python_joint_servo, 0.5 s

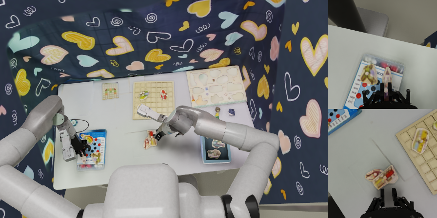R joints 56 36 -75 -111 98 66 -32, 345 -18 90, 13 37 -92, 83 -55 -11, 18. L joints -102 56 137 -83 -14 -57 -70, 288 333 65, -47 -14 -87, -28 96 0, 8. Camera 27 -40 1206, 36 -2 -93, -9 -100 -2
right.servo_j([0.985, 0.633, -1.311, -1.934, 1.708, 1.146, -0.555])
right.gripper.move(0.018)
left.servo_j([-1.788, 0.977, 2.394, -1.457, -0.245, -0.997, -1.228])
left.gripper.move(0.008)

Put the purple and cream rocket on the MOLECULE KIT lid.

right.servo_j([0.998, 0.629, -1.354, -1.939, 1.706, 1.112, -0.584])
left.servo_j([-1.777, 0.984, 2.395, -1.449, -0.228, -1.003, -1.214])
left.gripper.move(0.000)
